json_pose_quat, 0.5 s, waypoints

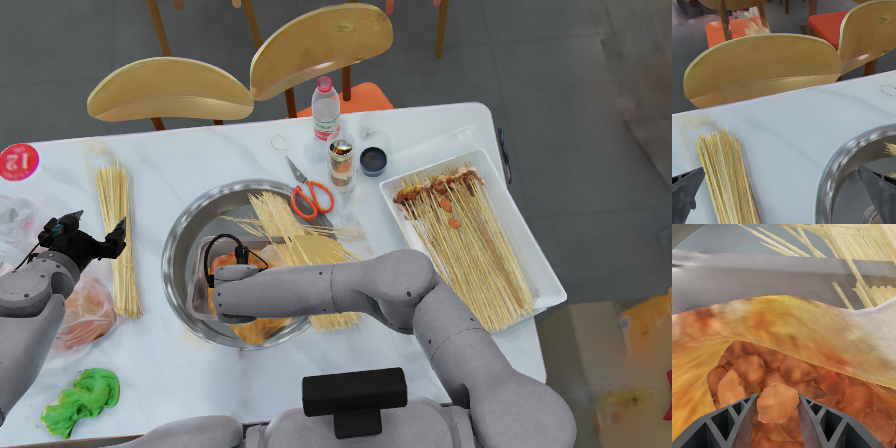R 385 191 26, 40 3 -92, -5 -100 -5, 20. L 457 430 233, 79 -20 -58, -25 -97 -2, 83. Camera 9 17 1285, 35 -2 -94, -10 -100 -1
{"right": {"position": [0.385, 0.191, 0.026], "rotation": [0.021, -0.978, 0.029, -0.204], "gripper": 0.020}, "left": {"position": [0.457, 0.430, 0.233], "rotation": [0.051, 0.880, -0.119, 0.456], "gripper": 0.083}}

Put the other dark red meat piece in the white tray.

{"right": {"position": [0.357, 0.175, 0.100], "rotation": [0.025, -0.978, 0.027, -0.206], "gripper": 0.016}}
